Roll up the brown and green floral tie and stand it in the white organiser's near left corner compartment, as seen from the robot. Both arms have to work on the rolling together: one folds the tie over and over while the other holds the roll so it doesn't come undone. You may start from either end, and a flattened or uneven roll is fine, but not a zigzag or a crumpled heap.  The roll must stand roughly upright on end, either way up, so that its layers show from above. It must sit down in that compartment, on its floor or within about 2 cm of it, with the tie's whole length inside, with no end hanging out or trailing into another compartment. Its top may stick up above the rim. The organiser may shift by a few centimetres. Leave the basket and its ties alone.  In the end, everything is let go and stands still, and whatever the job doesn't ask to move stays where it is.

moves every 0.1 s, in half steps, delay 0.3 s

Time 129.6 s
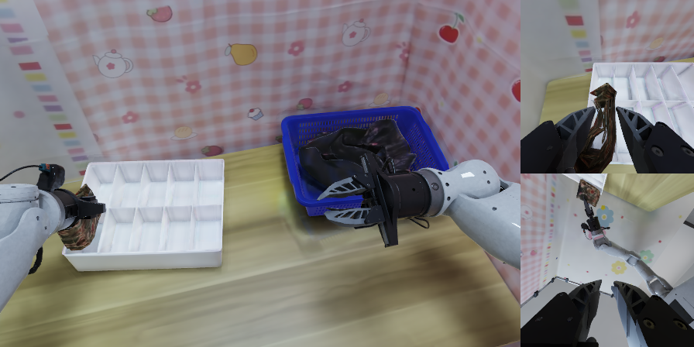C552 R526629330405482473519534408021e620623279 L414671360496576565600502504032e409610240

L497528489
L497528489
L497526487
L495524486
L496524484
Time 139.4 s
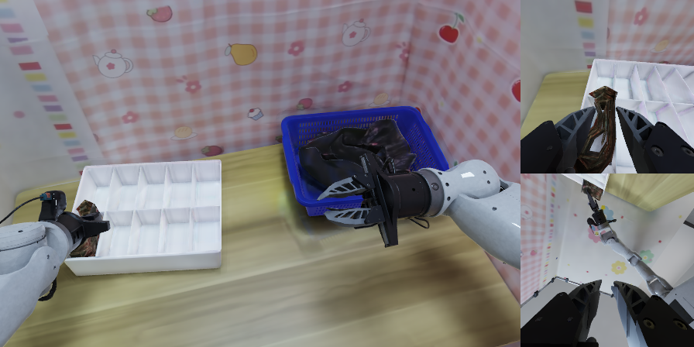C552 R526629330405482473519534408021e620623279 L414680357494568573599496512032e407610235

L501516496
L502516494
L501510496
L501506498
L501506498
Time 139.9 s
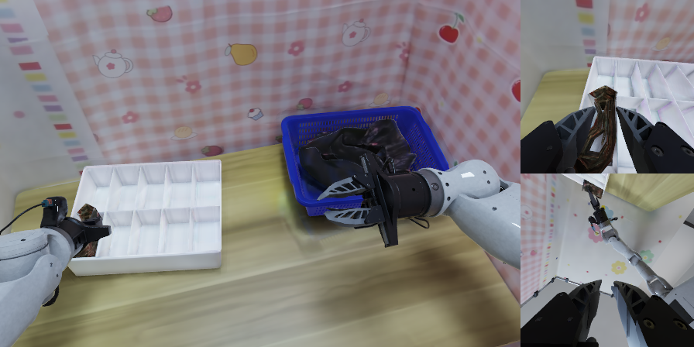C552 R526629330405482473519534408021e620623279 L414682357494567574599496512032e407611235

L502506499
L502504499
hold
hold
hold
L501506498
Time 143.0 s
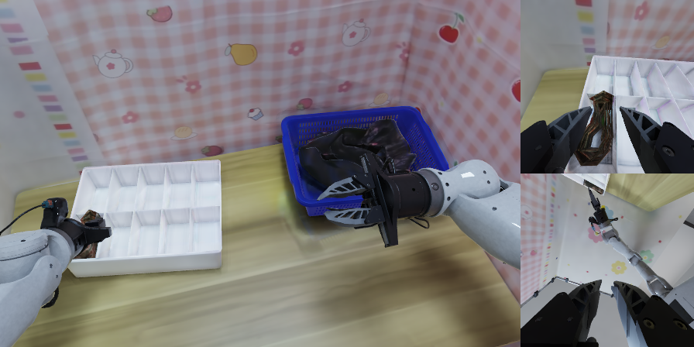C552 R526629330405482473519534408021e620623279 L414678356494568573599496512043e407609234

L514388504e495488488
L507430504e498500493
L503474503
L499504498
hold
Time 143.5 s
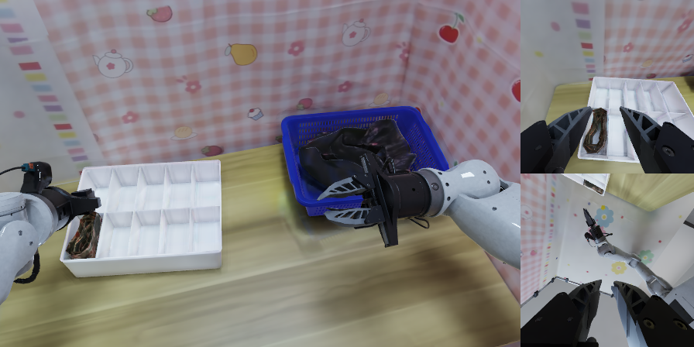C552 R526629330405482473519534408021e620623279 L417654357494567574599496512043e405605231

hold
hold
hold
hold
hold
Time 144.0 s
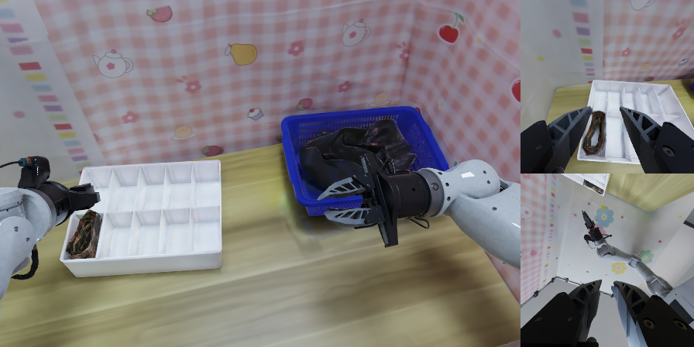C552 R526629330405482473519534408021e620623279 L417655357494567574599496512043e405605231

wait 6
L527494507
L556490515
L560490516
L554488516
L550488515
L558488516
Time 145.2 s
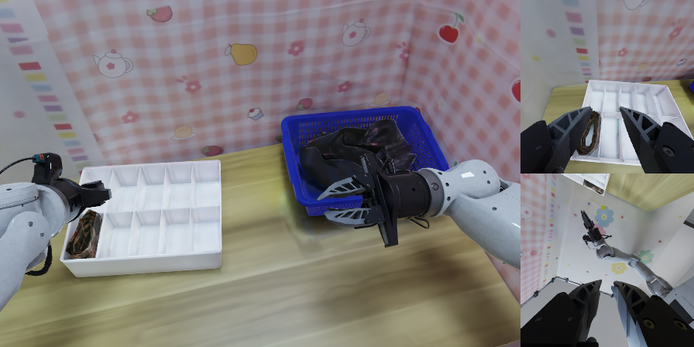C552 R526629330405482473519534408021e620623279 L425654358494567574599496512043e406606234

L533492509
L527492509
L525492509e509514513
L528492510e509514513
L523496506
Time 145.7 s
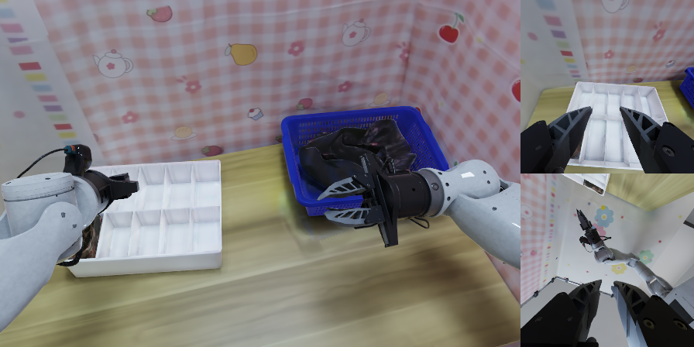C552 R526629330405482473519534408021e620623279 L433653361493567574599497512043e408607239

L521496506
L517496505
L515496504
L514496504
L514494504
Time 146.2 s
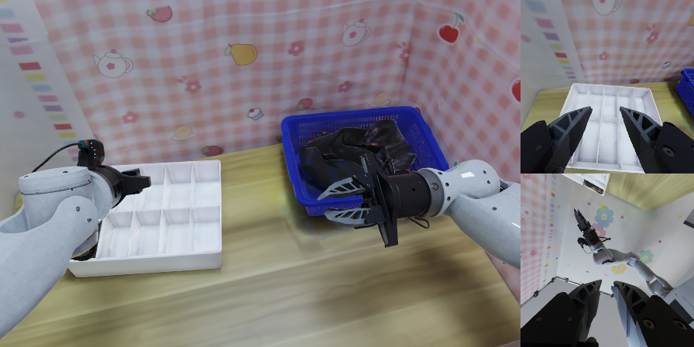C552 R526629330405482473519534408021e620623279 L438652362493567574599496512043e410608242

L514494504
L511494505
L507496504
L503496503
hold
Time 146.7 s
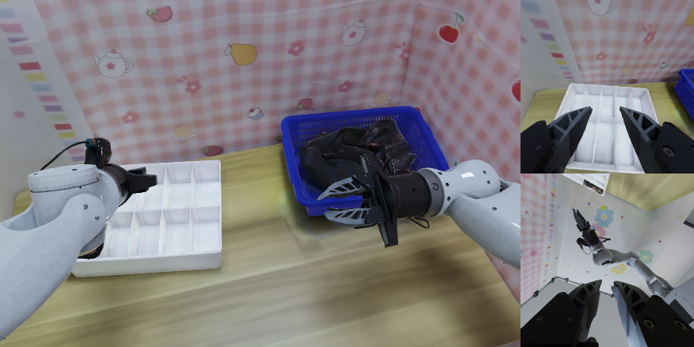C552 R526629330405482473519534408021e620623279 L441652363493567574599496512043e411609243

hold
hold
hold
hold
hold
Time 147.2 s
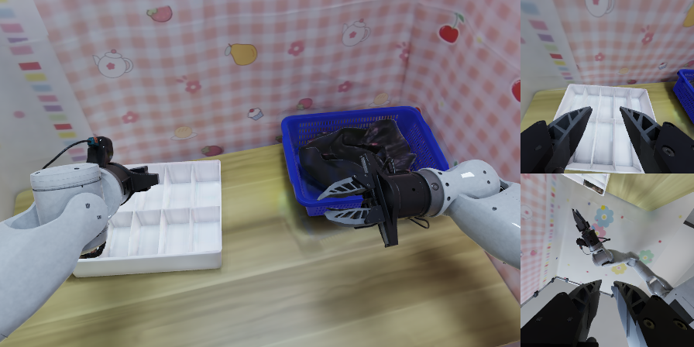C552 R526629330405482473519534408021e620623279 L441651363494567574599496512043e411608244

hold
hold
hold
hold
hold
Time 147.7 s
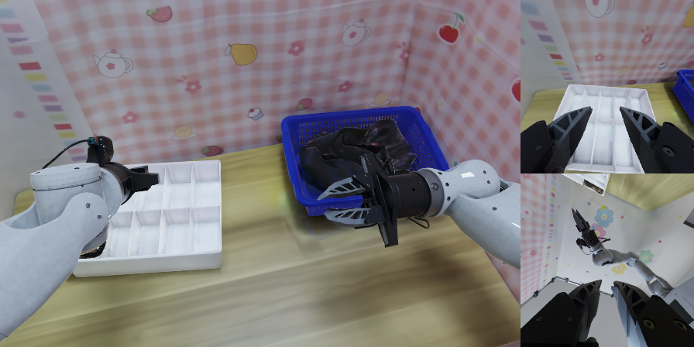C552 R526629330405482473519534408021e620623279 L441651363494567574599496512043e411608244

hold
hold
hold
hold
hold
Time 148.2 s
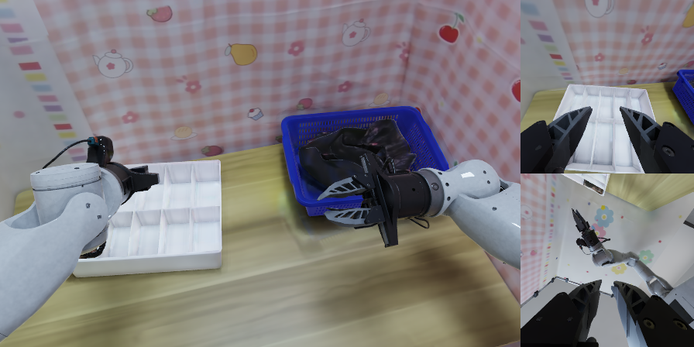C552 R526629330405482473519534408021e620623279 L441651363494567574599496512043e411608244

done
